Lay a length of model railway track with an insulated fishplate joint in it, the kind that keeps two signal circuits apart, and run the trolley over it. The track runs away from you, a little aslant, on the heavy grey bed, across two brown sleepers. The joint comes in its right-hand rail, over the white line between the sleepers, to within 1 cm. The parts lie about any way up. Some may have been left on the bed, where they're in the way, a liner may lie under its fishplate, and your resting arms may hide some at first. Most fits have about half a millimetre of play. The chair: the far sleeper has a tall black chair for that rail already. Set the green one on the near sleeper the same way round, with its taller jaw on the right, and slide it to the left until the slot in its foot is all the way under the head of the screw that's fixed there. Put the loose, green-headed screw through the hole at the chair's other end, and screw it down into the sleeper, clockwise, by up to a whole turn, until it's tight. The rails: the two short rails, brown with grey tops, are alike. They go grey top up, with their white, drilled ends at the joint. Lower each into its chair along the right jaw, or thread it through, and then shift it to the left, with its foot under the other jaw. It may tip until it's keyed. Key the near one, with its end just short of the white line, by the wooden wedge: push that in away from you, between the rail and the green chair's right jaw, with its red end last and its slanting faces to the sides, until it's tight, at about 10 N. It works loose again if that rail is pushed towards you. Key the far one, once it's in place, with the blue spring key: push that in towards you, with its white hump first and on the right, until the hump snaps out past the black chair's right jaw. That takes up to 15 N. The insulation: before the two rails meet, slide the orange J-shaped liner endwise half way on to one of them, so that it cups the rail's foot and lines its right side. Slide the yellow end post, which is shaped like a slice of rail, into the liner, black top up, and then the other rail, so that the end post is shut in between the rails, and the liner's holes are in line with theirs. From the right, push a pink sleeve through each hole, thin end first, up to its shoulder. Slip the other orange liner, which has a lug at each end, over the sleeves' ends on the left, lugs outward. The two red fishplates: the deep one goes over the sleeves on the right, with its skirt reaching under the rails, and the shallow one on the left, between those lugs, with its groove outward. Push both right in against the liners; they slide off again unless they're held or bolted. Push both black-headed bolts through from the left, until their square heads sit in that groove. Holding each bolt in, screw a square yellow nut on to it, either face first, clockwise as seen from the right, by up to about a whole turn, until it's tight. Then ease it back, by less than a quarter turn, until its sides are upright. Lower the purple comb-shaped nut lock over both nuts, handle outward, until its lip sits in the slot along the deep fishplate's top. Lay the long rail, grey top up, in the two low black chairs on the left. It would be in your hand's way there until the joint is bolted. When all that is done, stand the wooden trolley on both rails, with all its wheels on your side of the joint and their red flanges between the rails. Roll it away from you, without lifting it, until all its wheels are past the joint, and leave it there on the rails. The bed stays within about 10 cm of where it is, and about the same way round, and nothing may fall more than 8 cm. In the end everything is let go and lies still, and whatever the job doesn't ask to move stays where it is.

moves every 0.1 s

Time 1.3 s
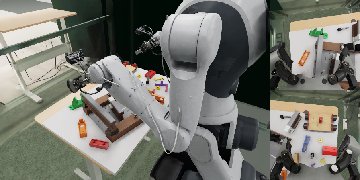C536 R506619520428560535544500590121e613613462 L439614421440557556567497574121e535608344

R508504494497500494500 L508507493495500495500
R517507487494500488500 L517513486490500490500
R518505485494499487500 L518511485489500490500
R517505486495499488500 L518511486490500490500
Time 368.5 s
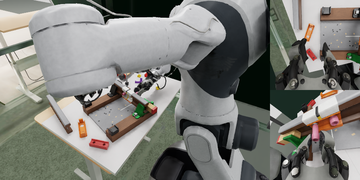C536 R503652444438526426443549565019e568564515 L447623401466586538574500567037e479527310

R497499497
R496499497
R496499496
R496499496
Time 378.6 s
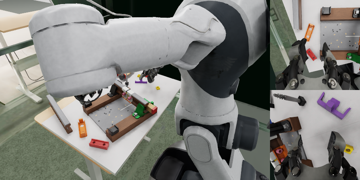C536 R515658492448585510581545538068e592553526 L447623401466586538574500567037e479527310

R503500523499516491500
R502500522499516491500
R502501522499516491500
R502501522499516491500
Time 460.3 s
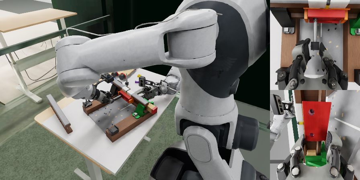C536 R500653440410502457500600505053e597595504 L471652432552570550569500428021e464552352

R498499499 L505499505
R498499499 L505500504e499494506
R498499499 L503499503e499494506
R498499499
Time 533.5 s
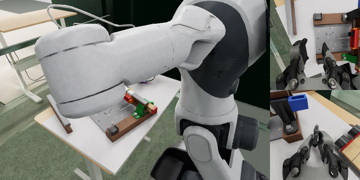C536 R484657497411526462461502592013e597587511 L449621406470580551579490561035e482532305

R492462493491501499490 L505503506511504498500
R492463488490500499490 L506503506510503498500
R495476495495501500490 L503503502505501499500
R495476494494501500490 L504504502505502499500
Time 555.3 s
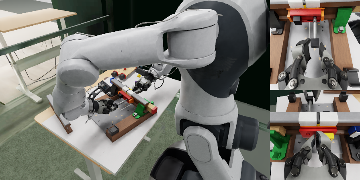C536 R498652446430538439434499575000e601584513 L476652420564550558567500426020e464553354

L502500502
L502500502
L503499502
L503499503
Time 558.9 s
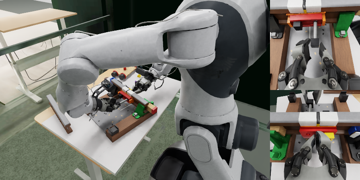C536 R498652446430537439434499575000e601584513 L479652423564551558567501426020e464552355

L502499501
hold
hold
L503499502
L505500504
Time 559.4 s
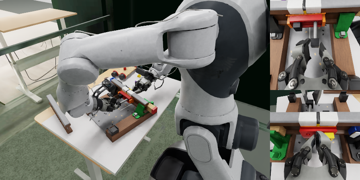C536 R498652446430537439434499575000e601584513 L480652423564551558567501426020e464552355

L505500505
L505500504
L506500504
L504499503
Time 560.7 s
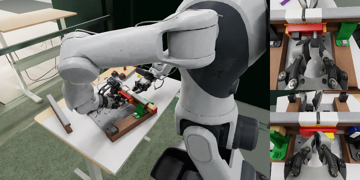C536 R498652446430537439434499575000e601584513 L485652428564551558567501426020e464552356

L505500505
L505500505
L505500504
L505500504
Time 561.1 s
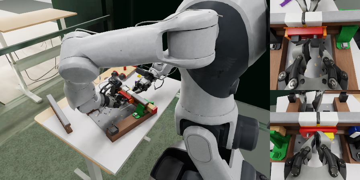C536 R498652446430537439434499575000e601584513 L487652430564551558567501426020e464552357

L504500503
L502500501
hold
hold
L503500502
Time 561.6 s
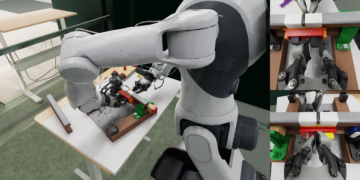C536 R498652446430537439434499575000e601584513 L488652430564551558567501426020e464552357

L505500504
L505500505
L504500504
L502500503
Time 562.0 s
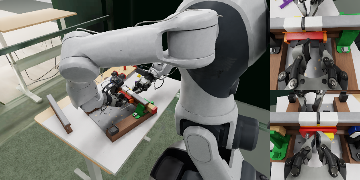C536 R498652446430537439434499575000e601584513 L489652432564551558567501426020e464552358

hold
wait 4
R507497507
R514495513
R515498522505496500537
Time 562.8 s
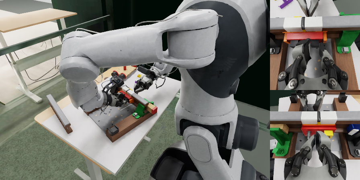C536 R501650448431537437432499574005e603582515 L489652432564551558567501426020e464552358

R512501526508491500537
R505502529511489501528
R502505530513488502509
R501505529513487502500
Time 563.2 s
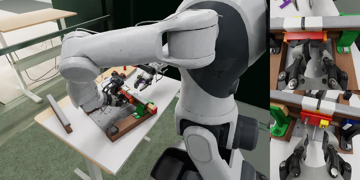C536 R505651457443546432420488559036e603577518 L489652432564551558567501426020e464552358

R500505529513487501500
R499504528513486502500
R499504527512486502500
R499505527512487502500
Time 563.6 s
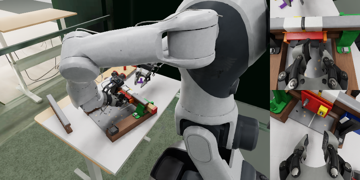C536 R506653468456556430410477538036e598573520 L489652432564551558567501426020e464552358

R500505527513487502500
R500504526513486501500
R500504526512486502500
R499503526512486502500
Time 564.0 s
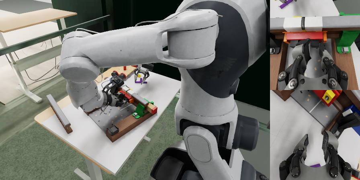C536 R507655478469567433405470513036e592569521 L489652432564551558567501426020e464552358

R500505527513487501500e481484503
R499504527513487502500e480482502
R500504527513486502500
R500503527512486502500
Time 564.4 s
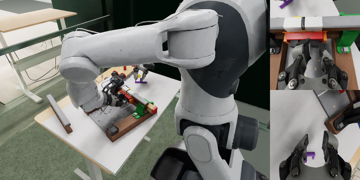C536 R508657488481578440406468488036e585563522 L489652432564551558567501426020e464552358

R500503526512486502500
R500504527513486502500
R500504526513486502500
R500503526512486501500
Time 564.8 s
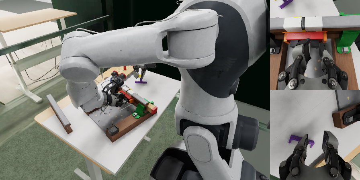C536 R509659498491587452412470463036e579559521 L489652432564551558567501426020e464552358

R500503526512486501500
R500503527513486502500
R501504526513486502500
R501503526512486502500
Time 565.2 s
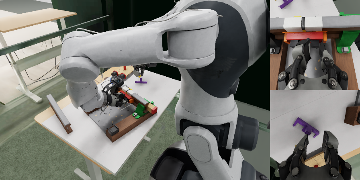C536 R509661508497594466423476440036e575556520 L489652432564551558567501426020e464552358

R501503526512486502500
R500503527512486502500
R500503526512486502500e490488497
R500501516508492501500e493491498
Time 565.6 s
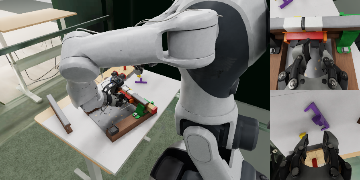C536 R510662517500598481437485424036e572552520 L489652432564551558567501426020e464552358

R501501515507493500500
R500502517508491501500
R500502517508492501500
R500500510505496501500
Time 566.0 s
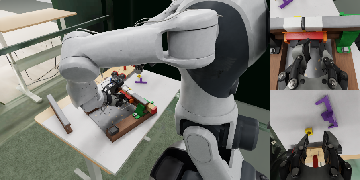C536 R510663522501600490445492417036e571551519 L489652432564551558567501426020e464552358

R500500508504496501500
R500501510504495501500
R500501511504495501500
R499500510504496501500
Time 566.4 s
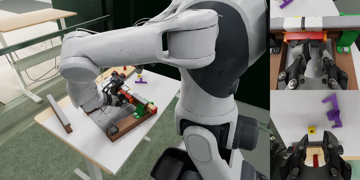C536 R510663525501600495451496413036e570550519 L489652432564551558567501426020e464552358

R499500510504496501500
R500501509504496501500
R500500507503497501500
R500499504
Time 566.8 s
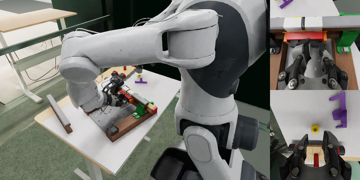C536 R510664527500600499455499411036e570550519 L489652432564551558567501426020e464552358

R499499503
R500500503
R500500503
R500500503
R500500503
R500500503
R500500503
R500500502
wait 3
R499507501
R499513501
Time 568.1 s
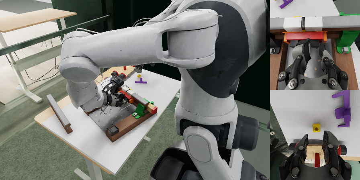C536 R510665529499600500455500411036e570550519 L489652432564551558567501426020e464552358

R499515498500499500500
R498512498
R499507498
R499506498
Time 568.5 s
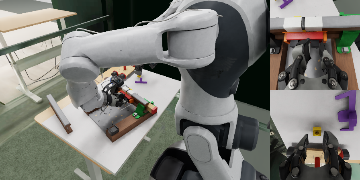C536 R510669529499600500456500410036e568553518 L489652432564551558567501426020e464552358

R499507497
R499508497
R499508497
R499508497
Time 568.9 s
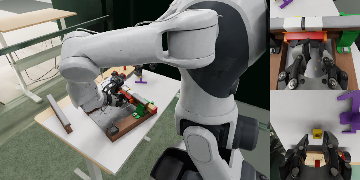C536 R510671529499600501456500410036e568555517 L489652432564551558567501426020e464552358

R499505497
R499502497
R498500497
R498501497500500500464
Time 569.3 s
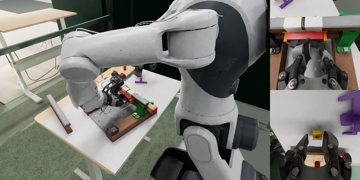C536 R510672529499600501456500410030e567556517 L489652432564551558567501426020e464552358

R499501497500500500464
R499501498500500500477
R499501498499500500480
R499501498499500500480
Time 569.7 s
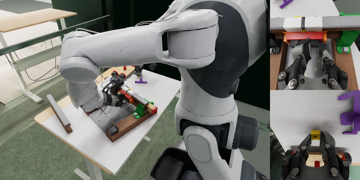C536 R509672529499600501456500410021e567556517 L489652432564551558567501426020e464552358

R500501497500500500480
R500501496
R500501496
R500501497
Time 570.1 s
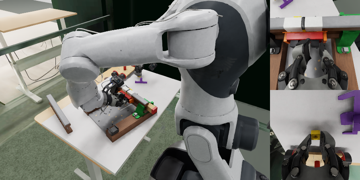C536 R509672529499600501456501410021e568555517 L489652432564551558567501426020e464552358

R500501497
R500501497
R500501497
R500501497
R500501497
R500501498
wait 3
R501487496499500501490
R501474494498500501490
R498470488493502507490
R496474478488503512490
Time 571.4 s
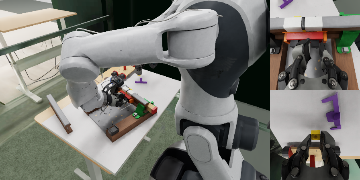C536 R509665522493599492456490411021e573551520 L489652432564551558567501426020e464552358

R500478473486504512490
R499478474486504512490
R499485486492503508490
R500486486492503507490
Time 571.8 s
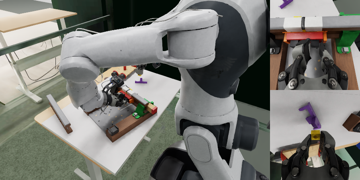C536 R509659511479595476456469416021e584549524 L489652432564551558567501426020e464552358

R498482477489503510490
R499487485492502508490
R501488484492503508490
R500485476488504510490e520499503
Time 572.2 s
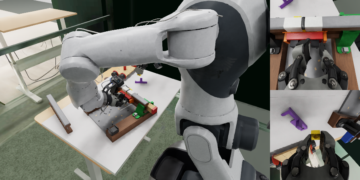C536 R508653501466586463459451423021e592549526 L489652432564551558567501426020e464552358

R502490483491502506490e512498502
R502493484492502507490
R498488475489503511490
R503494483492503506490
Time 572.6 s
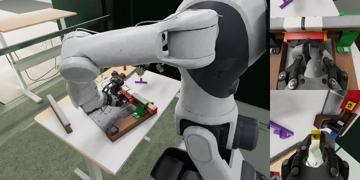C536 R509649491455576452464436433021e597551526 L489652432564551558567501426020e464552358

R502496484492503506490
R498494476488503511490
R502498469485503511490
R503501470486504511490
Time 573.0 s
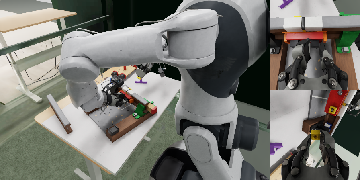C536 R508647480442557442473419447021e600556526 L489652432564551558567501426020e464552358

R503504470486504511490
R504506468485503510490
R502509467486503510490
R501509467486503511490
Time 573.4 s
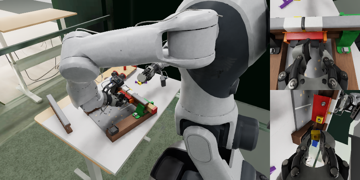C536 R508648466431532435486406468021e598565523 L489652432564551558567501426020e464552358

R502508480492501506490
R502508483494501504490
R499503482492502508490
R502506478492501507490
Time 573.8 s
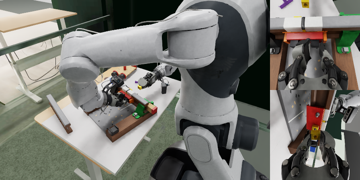C536 R508650458427517434496402480021e595574519 L489652432564551558567501426020e464552358

R501506488496500503490
R500504491496500503490
R498502492496501504490e504516491
R500504490496501503490e507517490
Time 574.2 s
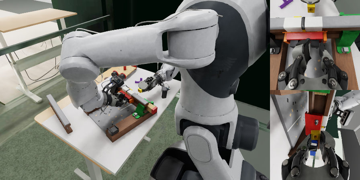C536 R508651453426509433501401486021e594580516 L489652432564551558567501426020e464552358

R500503494497501503490
R500503494498501502490
R499502495497501502490
R500501494497500503490
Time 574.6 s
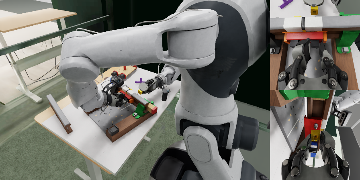C536 R508651450425502434504400492021e595584513 L489652432564551558567501426020e464552358

R499502494498500503490e508513491
R499501497e512511492
R499502501
R500502504
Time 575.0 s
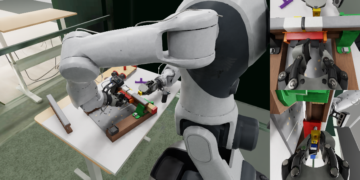C536 R508651448425499434506400494021e597588510 L489652432564551558567501426020e464552358

R500502504
R500501503
R500501503
R500500503
R500500503
R500501503
R499501503
R499501503
R500501503
R500501503
R499501502
R497500501502501499490
R495499499
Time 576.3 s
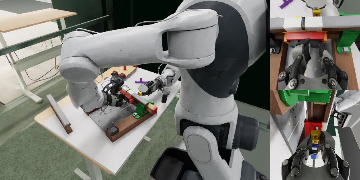C536 R508652448424501434505400493021e597588510 L489652432564551558567501426020e464552358

R495497500502500499490
R496498502
R497498504e505501500
R498500504e505502499
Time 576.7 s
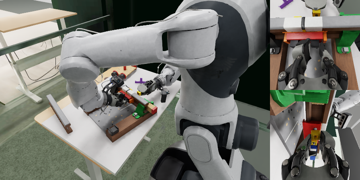C536 R506651447425502434504400492021e598588510 L489652432564551558567501426020e464552358

R500501504
R500502504
R500502504
R500501503
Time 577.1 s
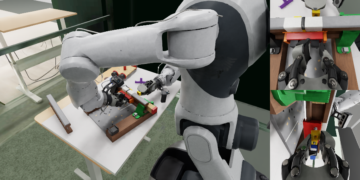C536 R507651447425502434504400492021e598588510 L489652432564551558567501426020e464552358

R500500502
R500500503
R500501503
R499501503
R499501503
R499501503
R499501503
R498502504
R497501502
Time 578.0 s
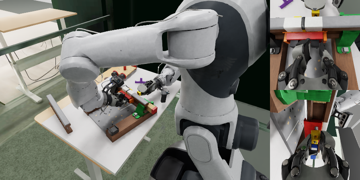C536 R506652448424503435504400491021e599588510 L489652432564551558567501426020e464552358

R496499499
R495499497e505506495
R495499497e506507495
R497500498
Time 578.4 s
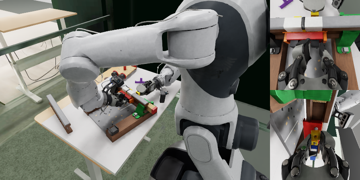C536 R505652447424503435504400491021e600590509 L489652432564551558567501426020e464552358

R497500497
R498500498
R499500498
R499500498
R499500498
R499500498
R499500498
R499500498
R499500498
R499500498
R499500498
R499500498
R499500498
R499500498
R501500500
R503500502
R504500503
R505499503
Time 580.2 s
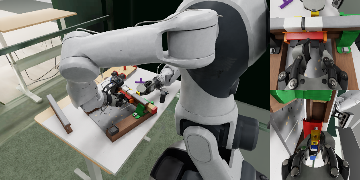C536 R505651447424503435504400491021e600590509 L489652432564551558567501426020e464552358

R505499502e510502499
R504500501e509502498
R502501502
hold
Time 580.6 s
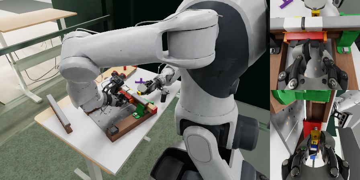C536 R506651448424503435504400491021e602590508 L489652432564551558567501426020e464552358

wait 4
R499500499
R497500498
R496500497
R496499496e504506494
R496499496e505506494
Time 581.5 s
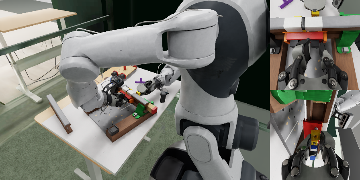C536 R505651447425503434504401490021e603591508 L489652432564551558567501426020e464552358

R496499496
R498499496
R499500498
hold
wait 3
